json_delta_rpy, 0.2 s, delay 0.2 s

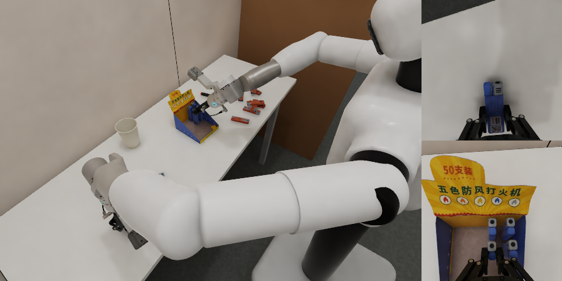R 617 -22 82, 67 0 -74, 0 -100 0, 12. L 460 466 25, 0 0 -100, 13 99 0, 25. Camera 64 535 750, 44 -51 -74, -77 -64 -1

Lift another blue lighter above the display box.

{"right": {"position": {"x": 0.7, "y": -0.5, "z": 1.5}, "rotation": {"roll": 0.0, "pitch": -0.1, "yaw": -0.1}, "grip": 0.37}, "left": {"position": {"x": 2.2, "y": -25.4, "z": 13.0}, "rotation": {"roll": -1.8, "pitch": -2.2, "yaw": 3.5}, "grip": 0.00}}
